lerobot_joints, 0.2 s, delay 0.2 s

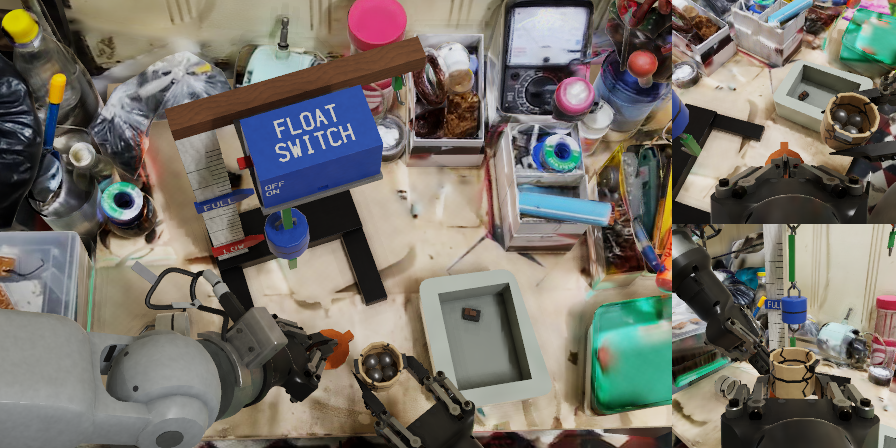R joints -75 32 -23 113 27 18 20, 327 -82 182, 78 57 -26, 59 -81 -2, 46. L joints -16 -52 93 -114 -87 17 -29, 361 -35 146, 31 -49 -81, -84 -55 0, 4. Camera 121 -30 1148, 36 -2 -93, -4 -100 0
{"right_j1.pos": -74.7, "right_j2.pos": 31.8, "right_j3.pos": -22.7, "right_j4.pos": 113.3, "right_j5.pos": 26.6, "right_j6.pos": 18.2, "right_j7.pos": 20.2, "right_grip.pos": 48, "left_j1.pos": -16.1, "left_j2.pos": -52.3, "left_j3.pos": 92.7, "left_j4.pos": -114.2, "left_j5.pos": -86.6, "left_j6.pos": 17.5, "left_j7.pos": -29.3, "left_grip.pos": 4}

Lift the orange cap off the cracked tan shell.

{"right_j1.pos": -74.7, "right_j2.pos": 31.8, "right_j3.pos": -22.7, "right_j4.pos": 113.4, "right_j5.pos": 26.5, "right_j6.pos": 18.3, "right_j7.pos": 20.2, "right_grip.pos": 0, "left_j1.pos": -12.2, "left_j2.pos": -55.9, "left_j3.pos": 94.0, "left_j4.pos": -103.3, "left_j5.pos": -77.0, "left_j6.pos": 16.2, "left_j7.pos": -16.9, "left_grip.pos": 0}
